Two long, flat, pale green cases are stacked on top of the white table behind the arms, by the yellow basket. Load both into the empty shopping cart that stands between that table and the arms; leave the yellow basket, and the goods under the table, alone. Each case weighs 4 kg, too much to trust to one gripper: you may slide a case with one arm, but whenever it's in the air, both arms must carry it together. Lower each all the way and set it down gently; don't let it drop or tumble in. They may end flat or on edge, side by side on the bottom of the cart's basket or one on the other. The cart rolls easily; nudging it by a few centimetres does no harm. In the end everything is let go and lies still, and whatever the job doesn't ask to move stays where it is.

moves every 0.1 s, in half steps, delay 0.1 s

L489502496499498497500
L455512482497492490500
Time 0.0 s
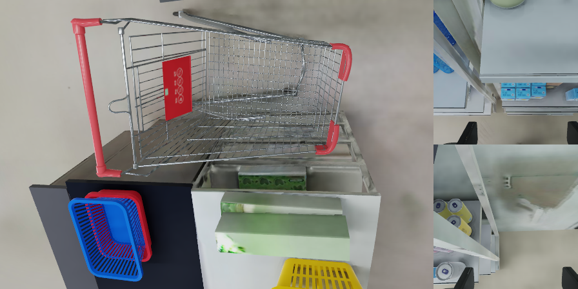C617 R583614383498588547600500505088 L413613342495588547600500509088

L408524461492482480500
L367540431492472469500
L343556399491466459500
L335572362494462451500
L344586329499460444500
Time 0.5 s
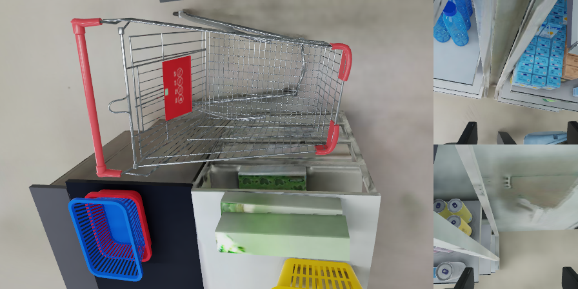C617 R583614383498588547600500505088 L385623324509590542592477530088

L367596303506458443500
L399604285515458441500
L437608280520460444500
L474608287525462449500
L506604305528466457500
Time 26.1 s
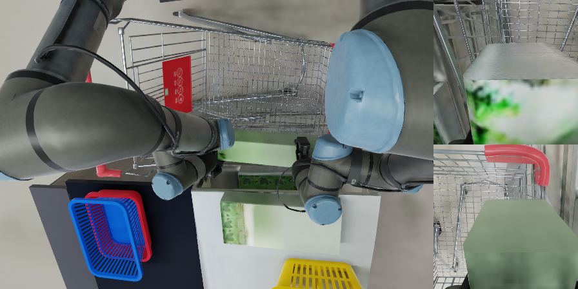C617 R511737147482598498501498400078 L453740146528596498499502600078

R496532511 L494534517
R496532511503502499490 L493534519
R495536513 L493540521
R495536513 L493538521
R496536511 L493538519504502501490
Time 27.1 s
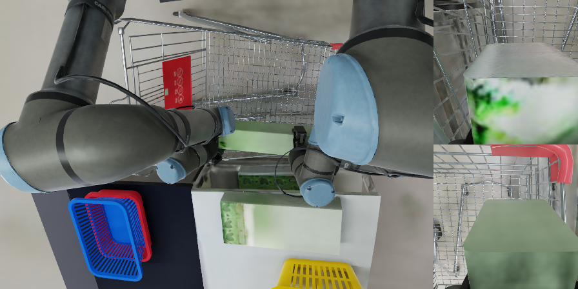C617 R509749150482598499500499400078 L451753150527596499500501600078

R495538513 L493538521
R495536513502502501490 L493538521
R495536513 L493540521503502499490
R495536513 L493540521
R495536513 L493538521
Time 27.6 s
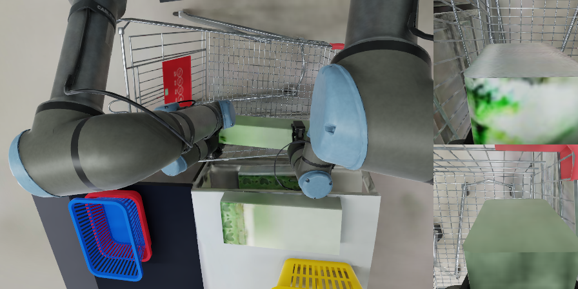C617 R507756152482598499499499400078 L450760152528596498501501600078

R497532514 L493530519
R497532514 L493532519
R498532512 L493534519
R497536514501500498490 L493538521
R497536514 L493538521
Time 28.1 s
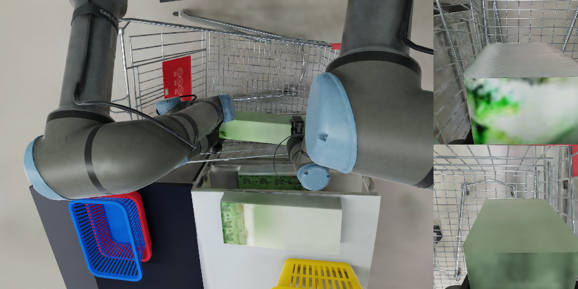C617 R506762154482598499499499400078 L449766154528596498501501600078

R497538514 L492538523
R497538514 L492538523
R495536513503502499490 L492538523
R498530512 L495532520503502499490
R499530510 L496532518
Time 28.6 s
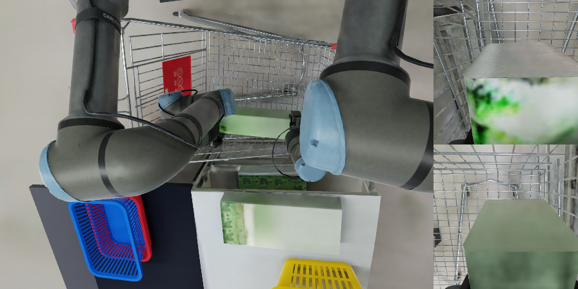C617 R505769156483599500498500400078 L447773157528596498501501600078

R499532510 L496534518
R498538512 L493538519
R496538511 L494538517
R499536510 L494538517
R499536510 L494538517
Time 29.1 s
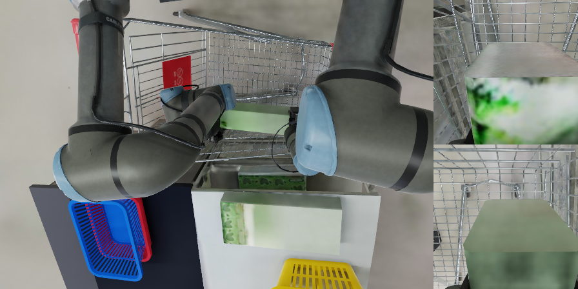C617 R504775158483599500498500400078 L447779159529596498502501600078

R499536510 L494538517
R497532509 L494532517
R499532510 L494532517
R499532508 L495532515
R499536508500502500490 L495538515
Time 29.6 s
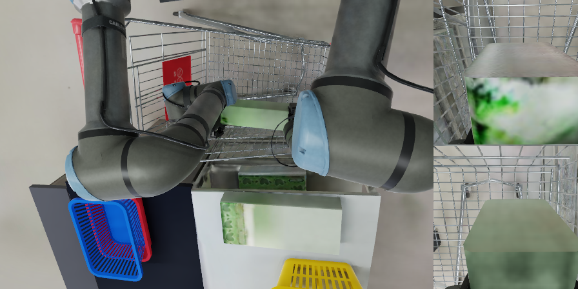C617 R503782159483599500498500400078 L446786160529596498502501600078

R499538508 L495538515
R499538508 L496540518504502501490
R499538508 L496540518
R499538508 L494540517
R499532508 L495532515
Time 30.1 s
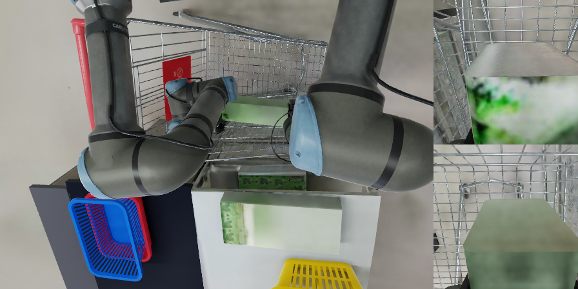C617 R503789160483599500497499400078 L445794161528596498503501600078

R499532508 L495532513
R502532507 L498534512
R502538505 L498538512
R502538507 L498538512
R502538507 L498538512
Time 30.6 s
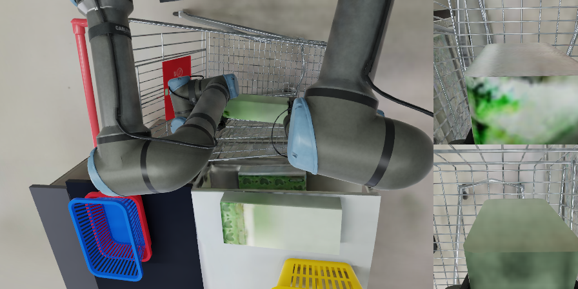C617 R502795160483599500497499400078 L445800162528596498503501600078

R502538507 L498540512
R502538507 L497538514
R500532506 L495532513
R500530506 L496530511
R502528505 L499528510
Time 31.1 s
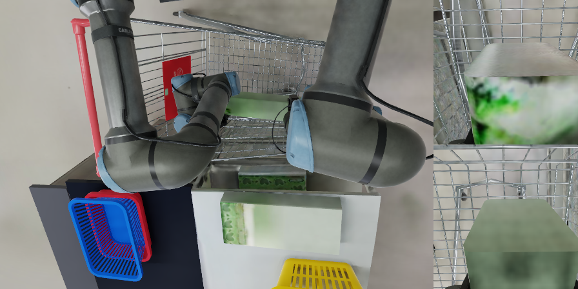C617 R502802161483599500497499400078 L445807162528596498503501600078

R502528505 L498528512
R502526505 L498526512
R502524505 L499524510
R502522505 L498522512
R502518505 L498520512
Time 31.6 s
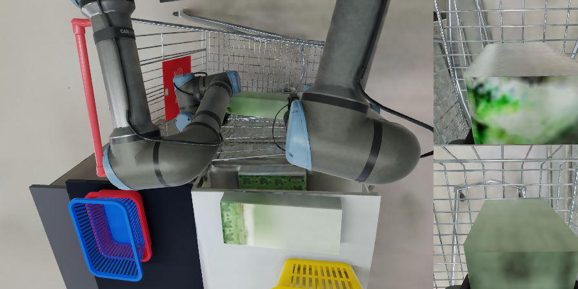C617 R502807161483599500497499400078 L445812162528596498503501600078

R502518505 L498518512
R502518505 L498518512
R502516505 L498516512
R502516505 L498516512
R502514505 L498514512
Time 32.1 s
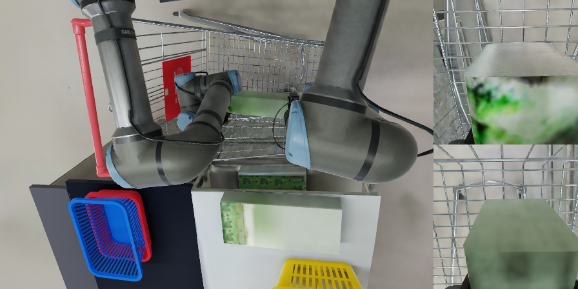C617 R502809161483599500497499400078 L445814162528596498503501600078

R502514505 L498514512
R502512505 L498512512
R502512505 L498512512
R502510505 L498512512
R502510505 L498512512
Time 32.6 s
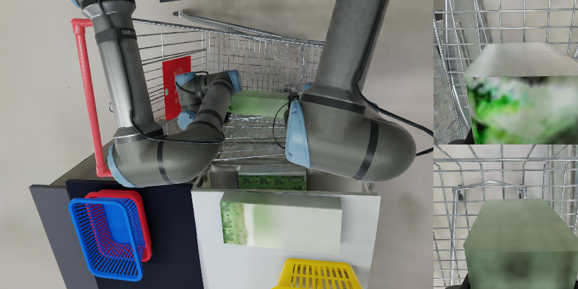C617 R502811161483599500497499400078 L445816162528596498503501600078

R502510505 L498512512
R502512505 L498512512
R502512505 L498512512
R502512505 L498512512
R502512505 L498512512
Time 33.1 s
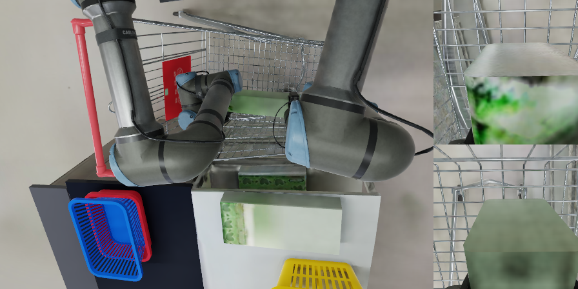C617 R502812161483599500497499400078 L445817162528596498503501600078

R502510505 L498512512
R502510505 L498510512
R504510508 L498510512
R504508508 L498508512
R502506505 L498506512
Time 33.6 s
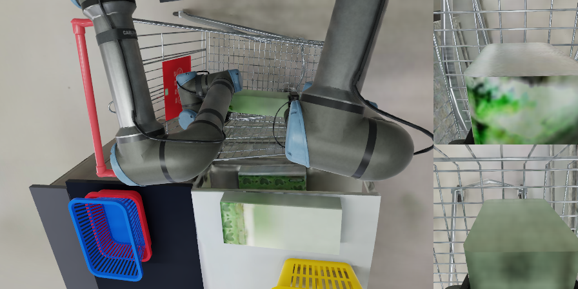C617 R502813161483599500497499400078 L445818162528596498503501600078

R502506505 L498506512
R502506505 L498506512
R504506508 L498506512
R504506508 L498506512
R502504507 L498506512
R502504505 L499504510
R503504503 L499504510
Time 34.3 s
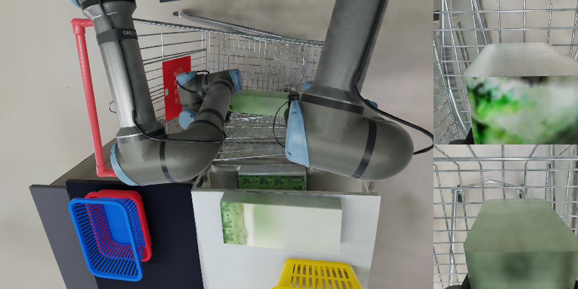C617 R502814161483599500497499400078 L445818163528596499503500600078

R503504503 L499502508
R503504503 L499502508
R503502503 L499502508
R503502503 L499502508
R503502503 L497502508
L498502506
L498502506
L498502506
L498502506
L498502506
L498502506
L498502506
L498502506
L498502506
R504504501 L498504506
R504506499503500499490 L500504506
R504508499 L500506506502500501490
R504506499 L501506504
R504506501 L501506504
R504504501 L499506504
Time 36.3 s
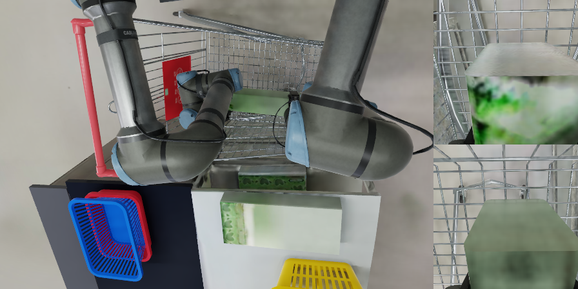C617 R502814161483599501497501400078 L445819163528596499503500600078

R502506501 L499506504
R503506499 L499506504
R503506499 L499504504
R504504501 L499504504
R504504501 L500504506
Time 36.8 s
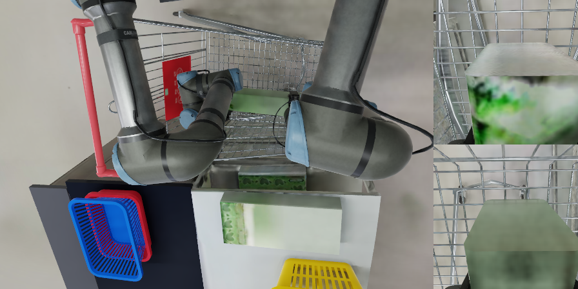C617 R502815161483599501497501400078 L445820163528596499503500600078

R504506501 L500506506
R504506501 L499504504
R503504499 L499504504
R502504501 L499504504
R504504501 L499504504
R504504501 L499504504
R504504501 L500504506
R504504501 L500504506
R503504503 L498504506
R503504503 L498502506
R503504503 L498502506
R503504503 L498502506
R503504503 L500502506
R503504503 L500502506
R503504503502500501514 L498502506502500501514
R503504503502500501509 L498502506502500501510
R503504503502500501509 L498502506502500501510
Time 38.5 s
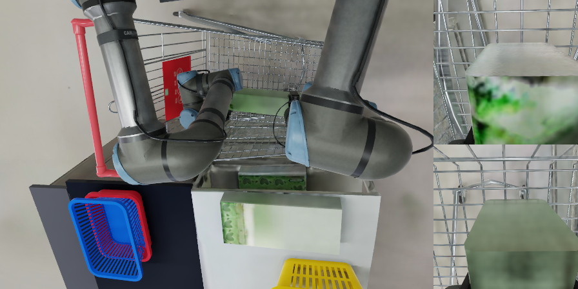C617 R502815161483598501497501400081 L445820163528596499503500600081

R502504505501500498507 L499502504502500501507
R502504507
R502504507
R501502504
R501502504
